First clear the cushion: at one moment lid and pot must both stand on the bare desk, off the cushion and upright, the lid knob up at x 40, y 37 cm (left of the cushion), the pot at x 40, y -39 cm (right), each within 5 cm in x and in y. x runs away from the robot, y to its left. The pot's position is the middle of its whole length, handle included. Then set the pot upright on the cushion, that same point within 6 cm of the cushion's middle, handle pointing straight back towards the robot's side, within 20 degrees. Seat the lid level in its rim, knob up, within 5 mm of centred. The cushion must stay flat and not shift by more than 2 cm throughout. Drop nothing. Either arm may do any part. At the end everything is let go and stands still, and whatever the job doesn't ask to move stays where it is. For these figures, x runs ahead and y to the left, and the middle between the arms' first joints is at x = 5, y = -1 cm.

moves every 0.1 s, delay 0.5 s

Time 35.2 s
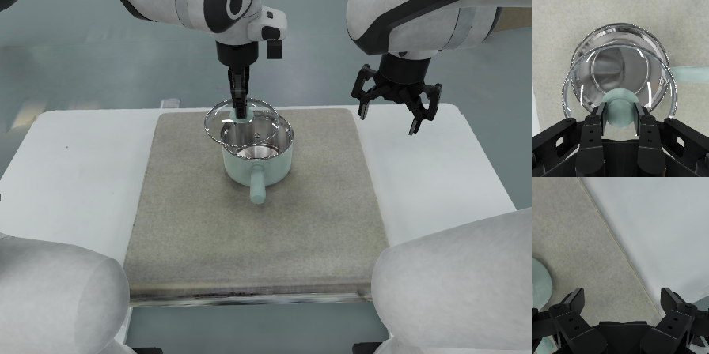C547 R549624394500600500588500452085e556514284 L480628413500600501502501400030e435515314

R499499502
R499499502 L507502500
R499499502 L515505500
L522507500
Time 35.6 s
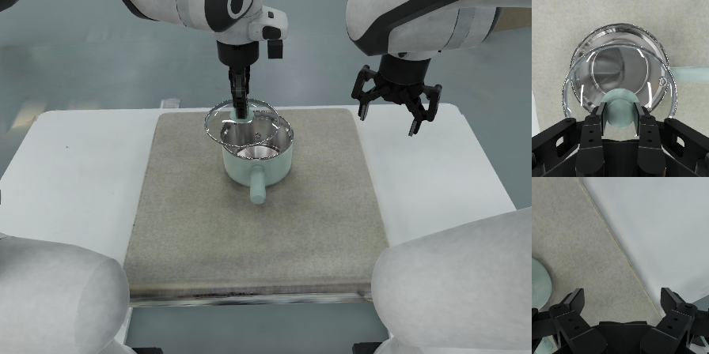C547 R549624394500600500588500452085e556514284 L480628413499600500502500400030e435515315

L525508501
L521507502
L514508502
L508509503
L504510503
L503511503
L504511503
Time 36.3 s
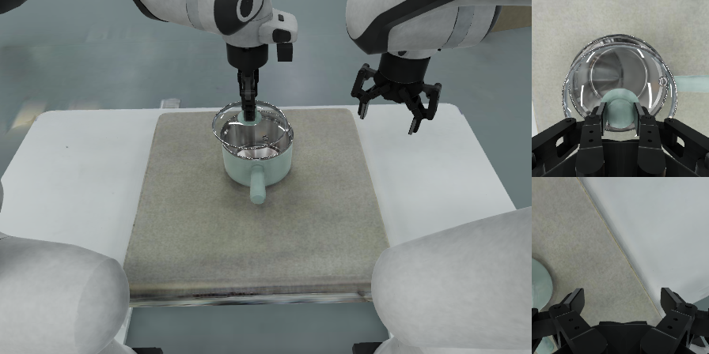C547 R549624394500600500588500452085e556514285 L485630413499600500502500400030e436516317

L504512503
L503512503
L503512502
L503510502
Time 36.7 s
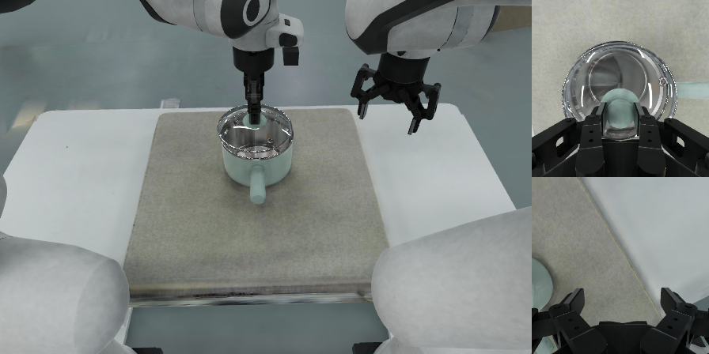C547 R549624394500600500588500452085e556514285 L487632413498600499502499400030e437516319

L502507501
L501506501
L501504501
L501503501
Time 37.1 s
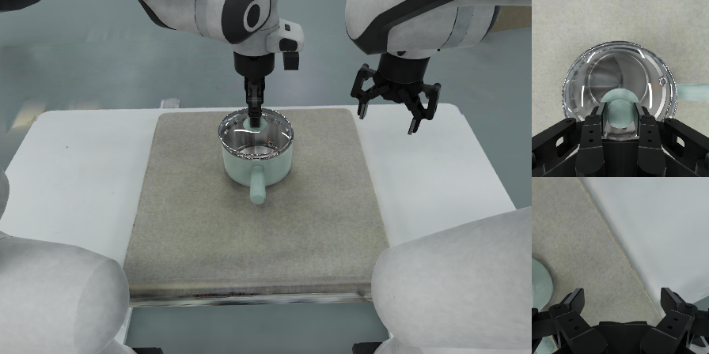C547 R549624394500600500588500452085e556514285 L487634413499600498502498400030e437517321

L501503501
L501503500
L500503499
L500502498
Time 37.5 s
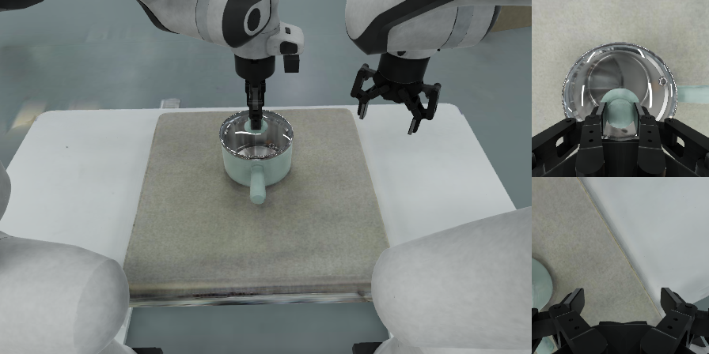C547 R549624394500600500588500452085e556514285 L487636413499600498502498400030e437517322

L499502498
L499502498
L499502498
L499502498
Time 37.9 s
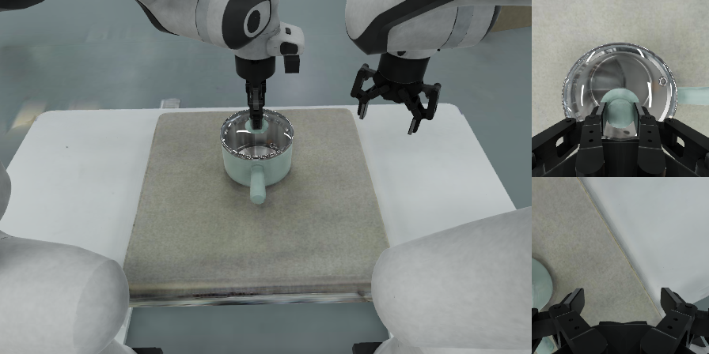C547 R549624394500600500588500452085e556514285 L488636414499600500502500400030e438517322

L499502498
L499502498
L499502499
L499502499499500500520
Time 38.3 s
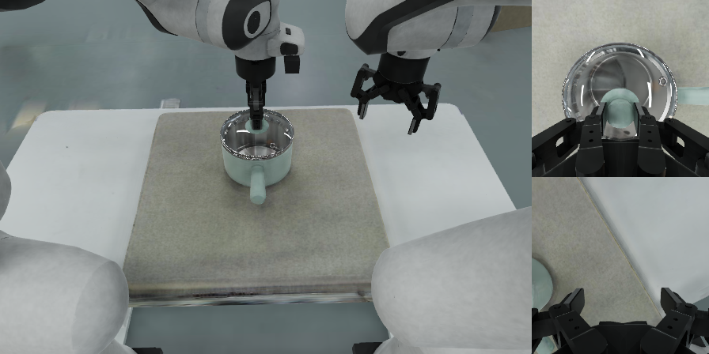C547 R549624394500600500588500452085e556514285 L488636414499600500502500400030e438517322

L499502499499500500520
L499502499499500500520
L500501499499500500514
L502498502499500500506
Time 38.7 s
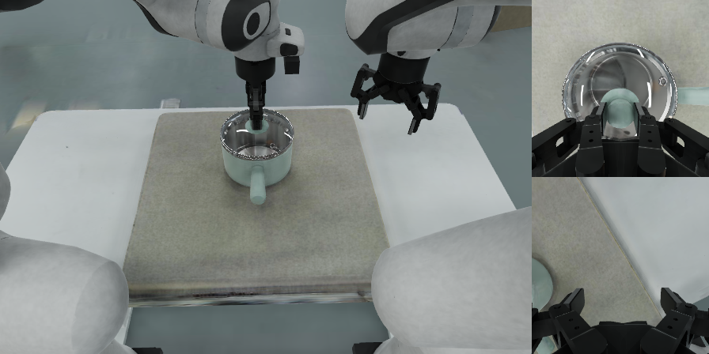C547 R549624394500600500588500452085e556514285 L488636414500600501502501400030e438517321

L503496503
L503496503
L503496503
L502497502
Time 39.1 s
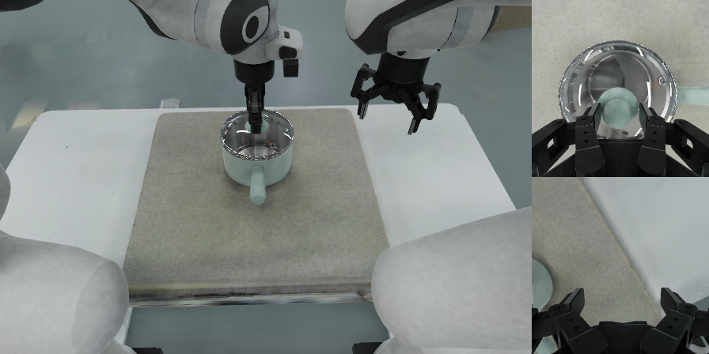C547 R549624394500600500588500452085e556514285 L487637413499600500502501400047e438517321

L501498501
hold
hold
L500490498499500500535
L500480499499500500535
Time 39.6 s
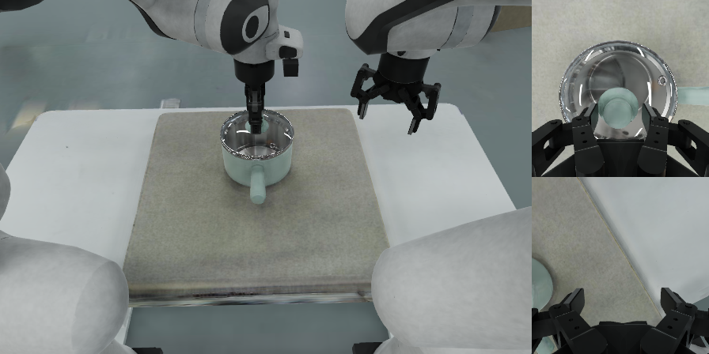C547 R549624394500600500588500452085e556514285 L487637413500600501502501400050e438517321

L501464499500500499533
L500450498500500499524
L499445496500501499516
L498444495501501499508
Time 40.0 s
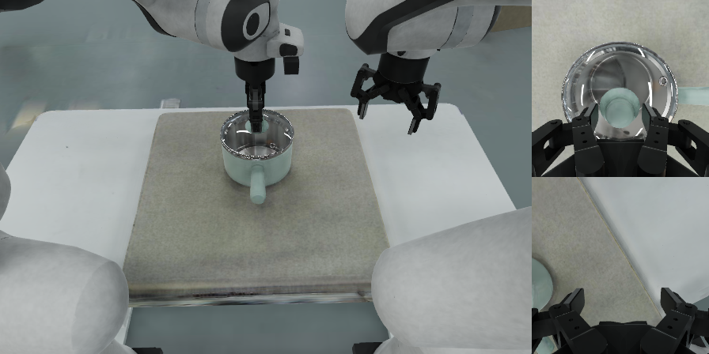C547 R549624394500600500588500452085e556514285 L488636414499600500502500400051e438517321

L497461494
L497477493
L497491493
L497498494
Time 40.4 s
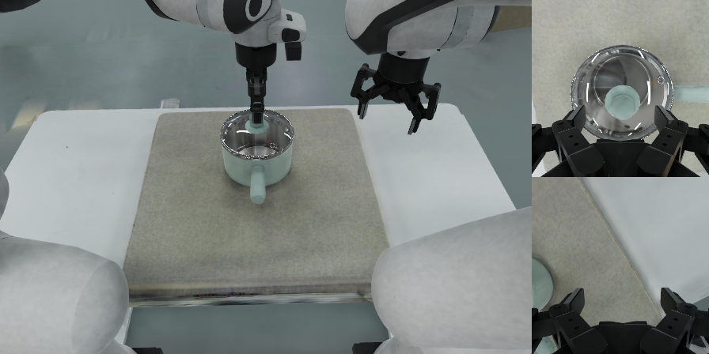C547 R549624394500600500588500452085e556514285 L488628415499600499503499400081e437517319

L497499494
L498499494
L497499495
L496499496
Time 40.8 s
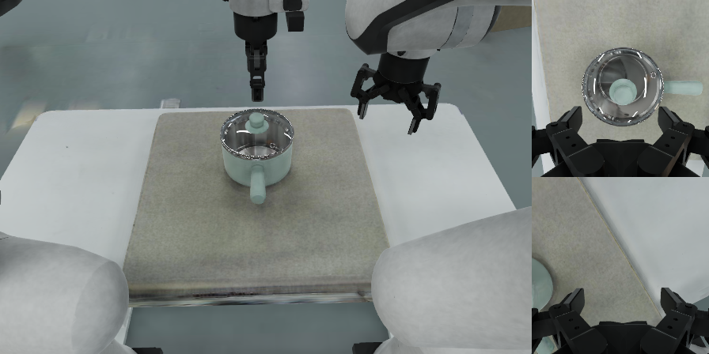C547 R549624394500600500588500452085e556514285 L488617415499600501504501400085e436515314

L496499496
L496499498
L497499499
hold
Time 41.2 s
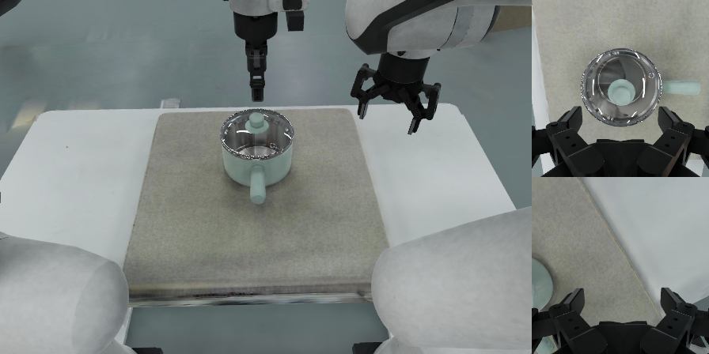C547 R549624394500600500588500452085e556514285 L489617415500600500503500400085e436515314

hold
hold
L502501501
L502501502
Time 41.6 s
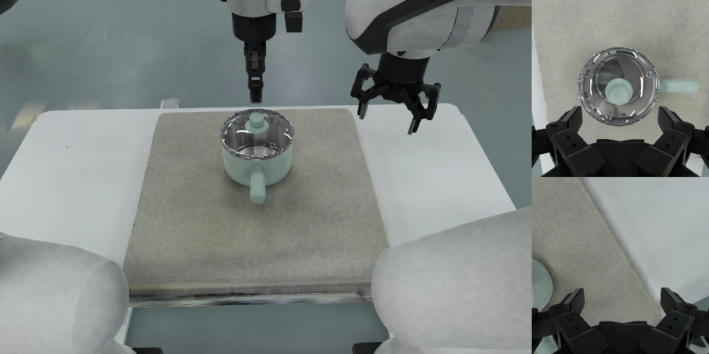C547 R549624394500600500588500452085e556514285 L488617413500600500502500400085e436515313

L502501502
L502501502
L502501502
L502501502
L502501502
L501501501
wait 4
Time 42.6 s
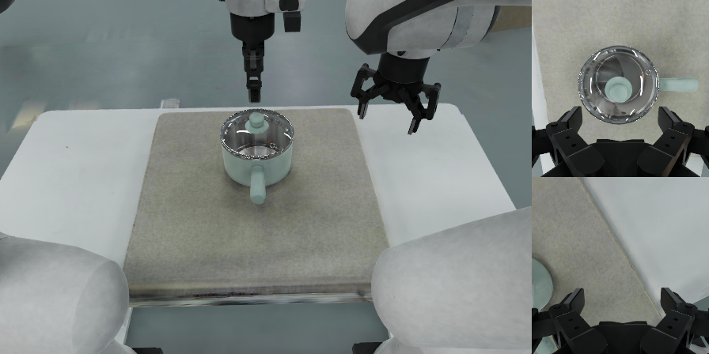C547 R549624394500600500588500452085e556514285 L487616413500600500502500400085e436515312

hold
hold
hold
hold
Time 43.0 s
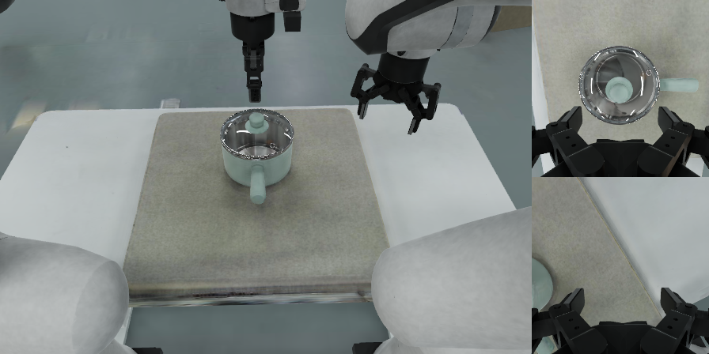C547 R549624394500600500588500452085e556514285 L488616413500600500502500400085e436515312

hold
hold
hold
hold
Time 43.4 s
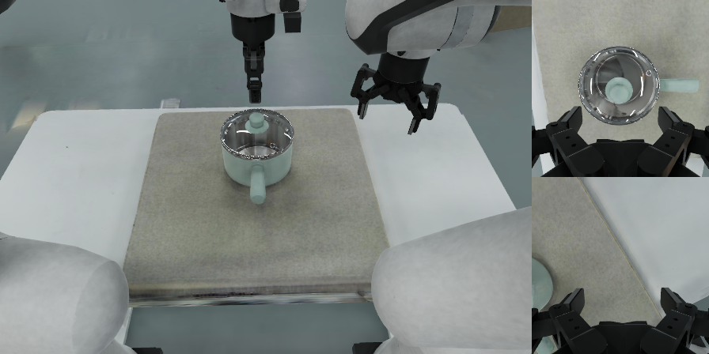C547 R549624394500600500588500452085e556514285 L488617413500600500502500400085e436515312

done
